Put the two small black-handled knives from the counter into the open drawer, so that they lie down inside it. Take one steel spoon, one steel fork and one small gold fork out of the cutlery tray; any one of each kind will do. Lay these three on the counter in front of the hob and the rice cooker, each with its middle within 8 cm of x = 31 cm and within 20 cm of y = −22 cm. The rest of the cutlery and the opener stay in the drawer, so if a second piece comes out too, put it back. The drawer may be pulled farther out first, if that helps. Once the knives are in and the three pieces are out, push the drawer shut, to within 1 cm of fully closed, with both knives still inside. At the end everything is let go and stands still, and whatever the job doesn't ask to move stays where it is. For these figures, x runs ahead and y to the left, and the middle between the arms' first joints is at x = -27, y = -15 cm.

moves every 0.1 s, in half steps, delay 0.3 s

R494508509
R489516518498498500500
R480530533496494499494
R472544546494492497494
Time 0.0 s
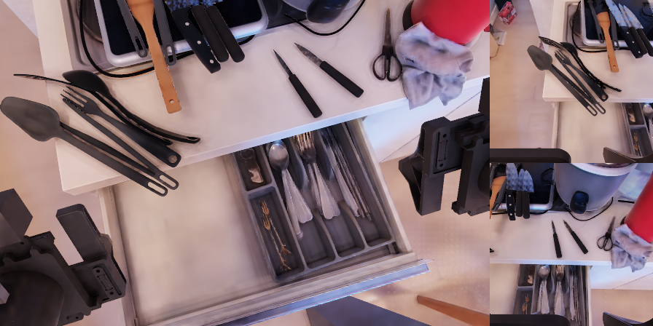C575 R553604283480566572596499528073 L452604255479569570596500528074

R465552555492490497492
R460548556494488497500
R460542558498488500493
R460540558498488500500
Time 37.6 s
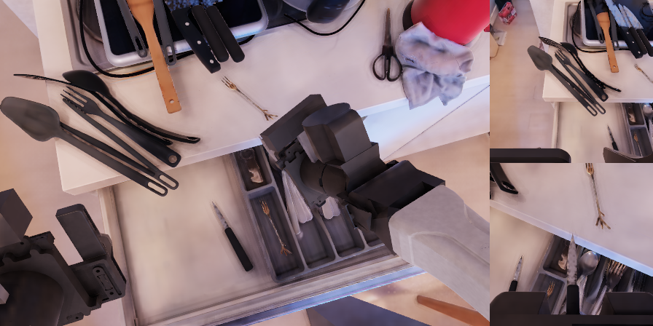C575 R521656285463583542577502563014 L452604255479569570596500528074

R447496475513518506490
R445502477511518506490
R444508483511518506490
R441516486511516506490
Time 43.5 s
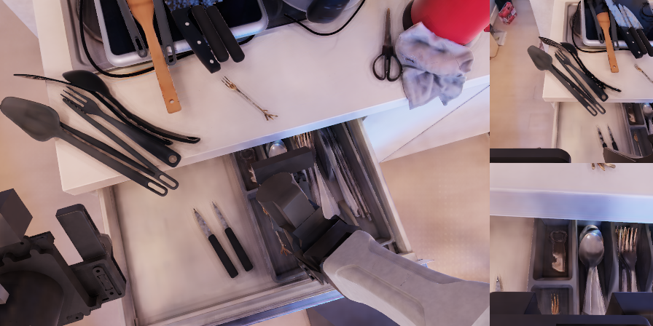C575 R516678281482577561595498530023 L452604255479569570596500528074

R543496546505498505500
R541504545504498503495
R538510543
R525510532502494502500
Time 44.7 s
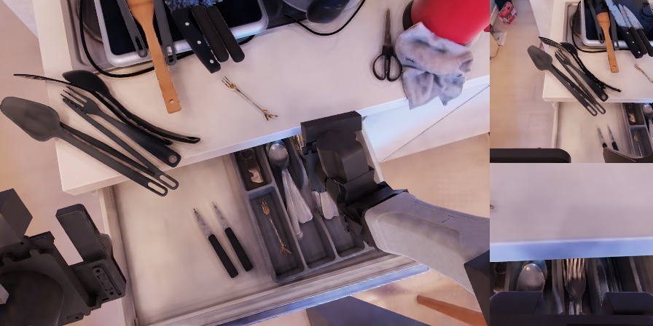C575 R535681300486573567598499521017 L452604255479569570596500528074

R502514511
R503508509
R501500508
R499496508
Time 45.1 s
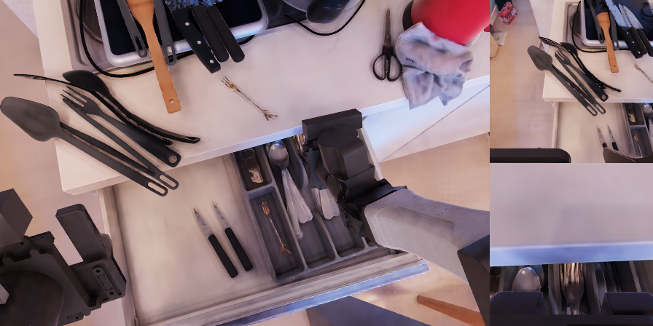C575 R535682302485573567598500522017 L452604255479569570596500528074

R499494506
R499496506
R501496504
R499496504
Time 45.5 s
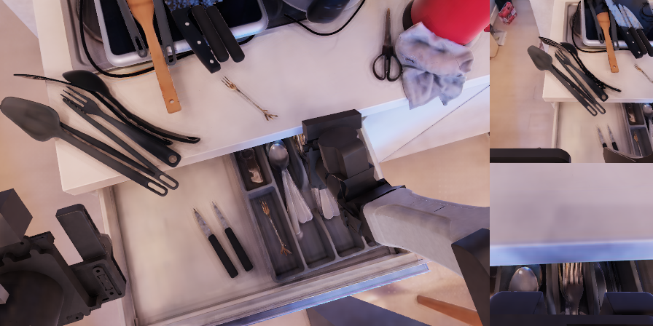C575 R535684302485572567598500522017 L452604255479569570596500528074

hold
hold
hold
hold
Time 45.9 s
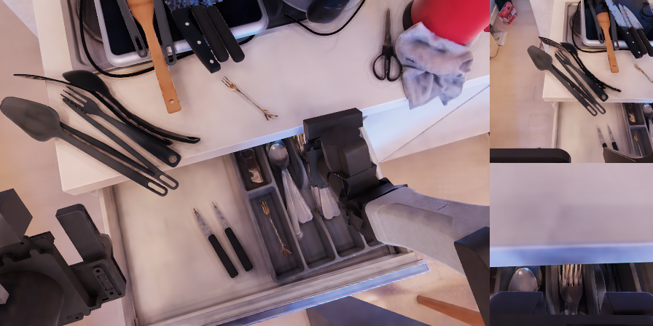C575 R535683302484572567597500523017 L452604255479569570596500528074

hold
R502504498498500498500
R503510494
R503512494
R506518491494502497500
R506524487494502497500
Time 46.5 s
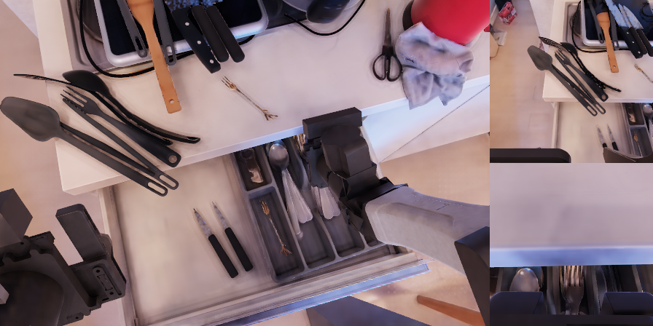C575 R535683303483572567597500524017 L452604255479569570596500528074

R506522487494502497500
R506522487494500497500
R506520487494500497500
R506518487494500497500
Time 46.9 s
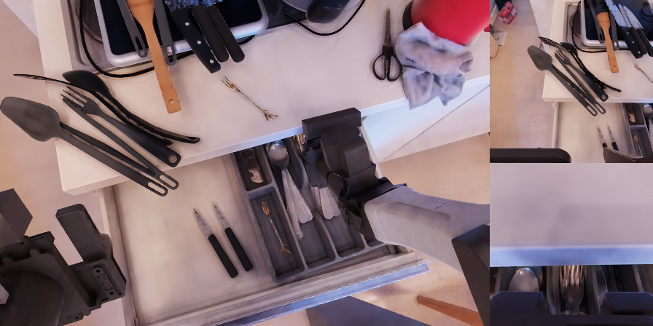C575 R535684302483573567597500524017 L452604255479569570596500528074

R506518489494502497500
R506514491
R506514491
R506512491
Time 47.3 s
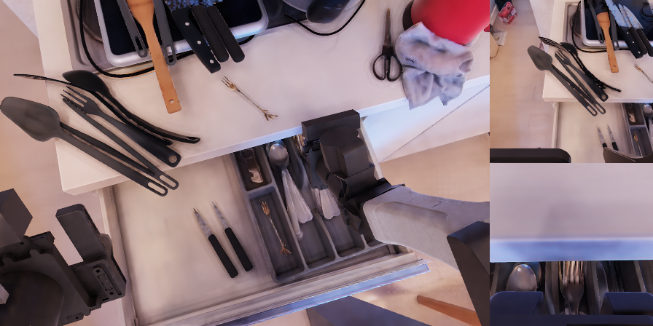C575 R535685302483573566597500524017 L452604255479569570596500528074

R504512490
R504510490
R503508492
R501504494
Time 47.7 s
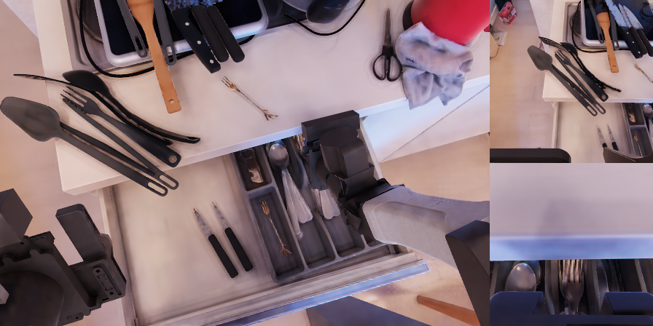C575 R536686302484574566597500524017 L452604255479569570596500528074

R501504494
R501504494
R503504496
R503502496
hold
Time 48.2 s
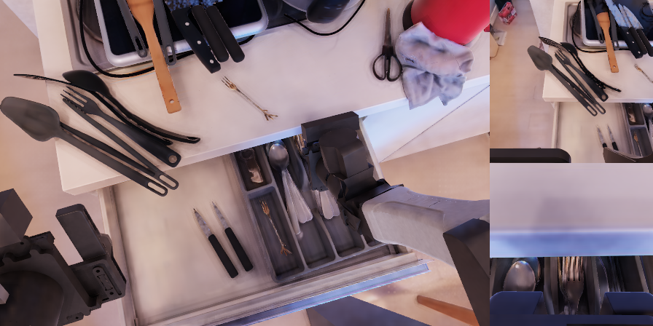C575 R536687301484574565597500524017 L452604255479569570596500528074

hold
hold
hold
R500502498
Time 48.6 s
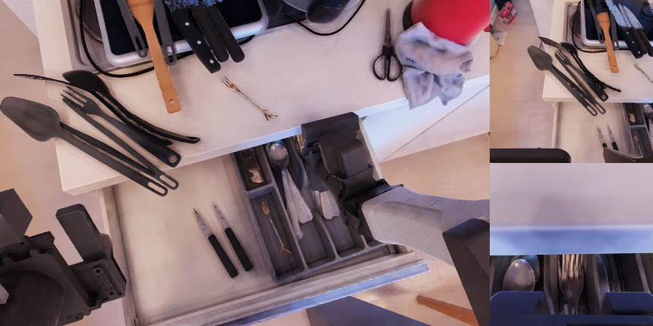C575 R536687301484575564597500524017 L452604255479569570596500528074

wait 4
R502502498500500500483
R502502498500500500483
R500502498500500500494
R500502498500500500495
R500502498500500500495
hold
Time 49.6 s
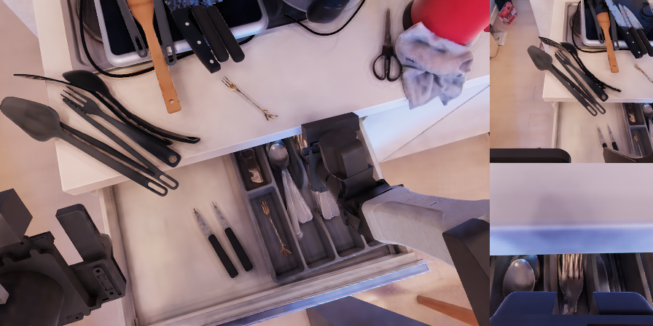C575 R536687300484575564597500524005 L452604255479569570596500528074

hold
hold
hold
R502492500
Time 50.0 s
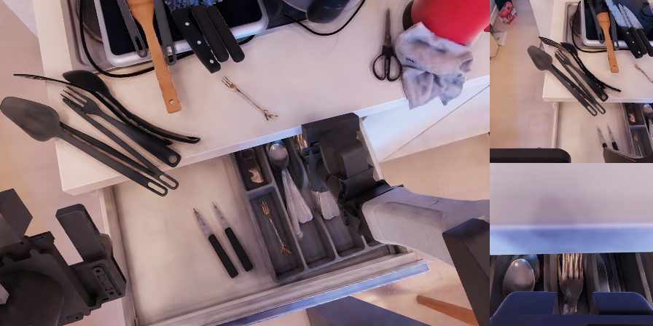C575 R536687300484575564597500524005 L452604255479569570596500528074

R502484500
R505472497
R507462493
R519446481
R528434478
R534424477
R534424479506498503495
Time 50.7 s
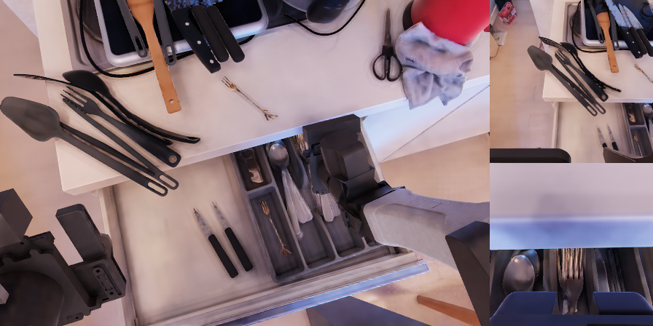C575 R537687298485576563597500524005 L452604255479569570596500528074

R529432482506496501495
R523444485504494501495
R511460494504494501495
R502470500504494501495
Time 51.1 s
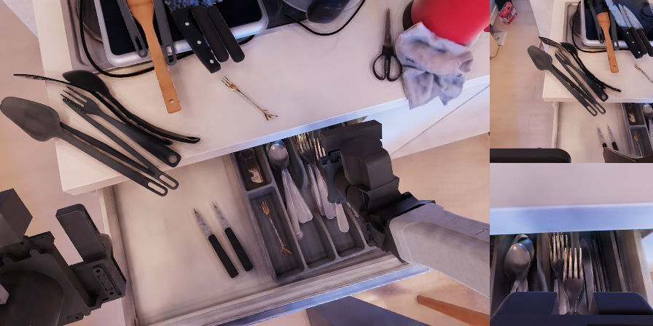C575 R543679293486576563598500522005 L452604255479569570596500528074

R497476504504494501495
R497476508504494503495
R494474509506496503495
R494474509506496503495
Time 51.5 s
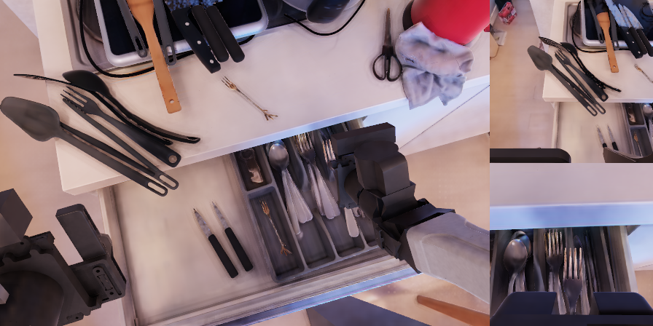C575 R546676291487576563598499522005 L452604255479569570596500528074

R496476510506496503495
R497482508
R499492504
hold
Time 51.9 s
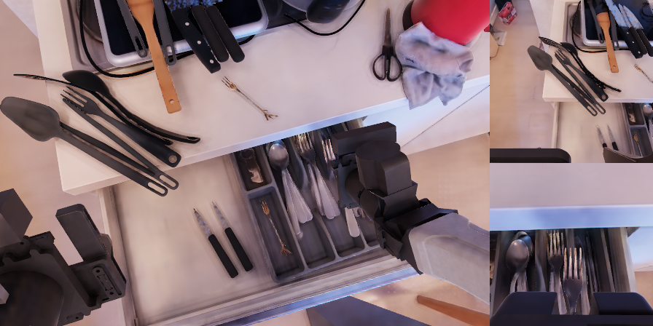C575 R546675291486576563597499523005 L452604255479569570596500528074

hold
hold
hold
hold
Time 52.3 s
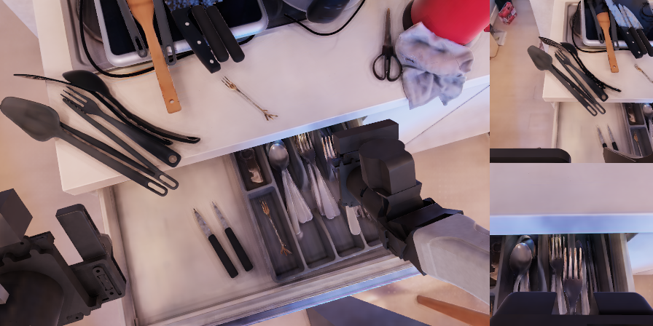C575 R545673292484575564597500524005 L452604255479569570596500528074

R500486502500498500495
R500472502500496500495
R501436504500486500495
R499402506502480500495
R498386512500474498495
R496386512498470498495
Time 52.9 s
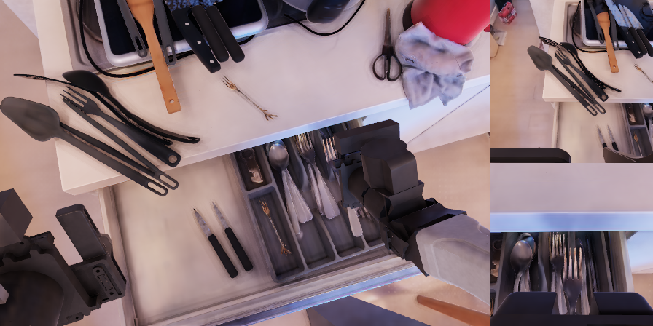C575 R546671291484576563597500525005 L452604255479569570596500528074

R493422517492468497495
R495456519487468494495
R491490529485472493495
R486510538485474493495
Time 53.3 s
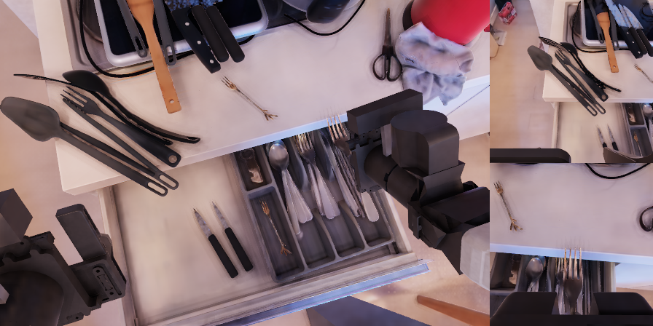C575 R545654295477572565594499534005 L452604255479569570596500528074

R484528546485476495495
R484532548486476496495
R483526556488478496495
R482520560492478497495
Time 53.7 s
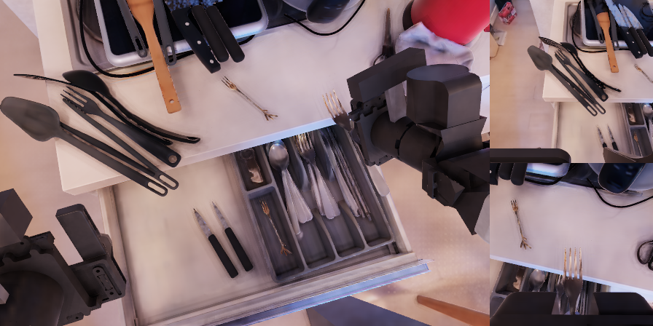C575 R544644304469573560588499547005 L452604255479569570596500528074

R480518562492478497495
R482522560492478499495
R484526560492478499495
R484528558490478496495
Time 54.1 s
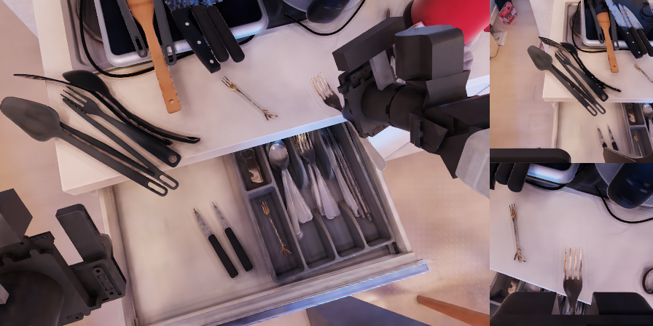C575 R541646315464575555583499556005 L452604255479569570596500528074

R485530556490478496495
R483530554490478496495
R487530528490484498495
R490536523488486498495
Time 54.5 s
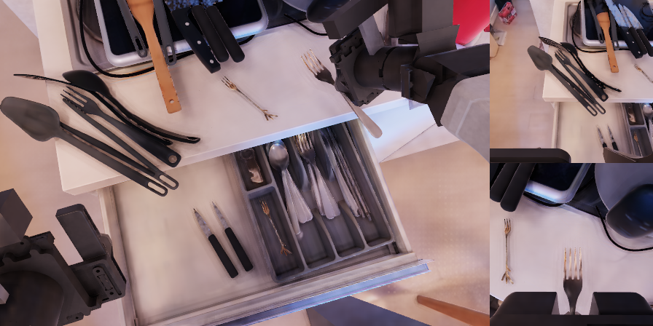C575 R539645327459575551577498564005 L452604255479569570596500528074

R491540519486486498495
R489542529488486498495
R493546521490490498495
R494548509488492498495
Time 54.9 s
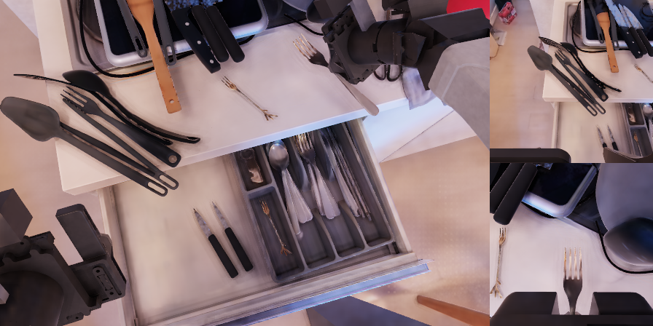C575 R537645335456576548572498569005 L452604255479569570596500528074

R495548505490496498495
R495544505492496499495
R495544503492498499495
R495542507494498499495
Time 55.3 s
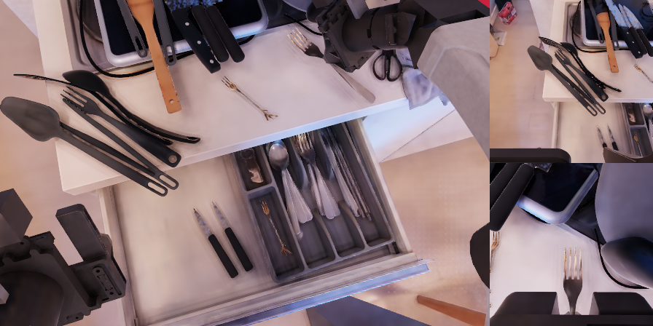C575 R536647340454576545569499573005 L452604255479569570596500528074

R494544509
R495542505
R495538503494498499495
R496534501
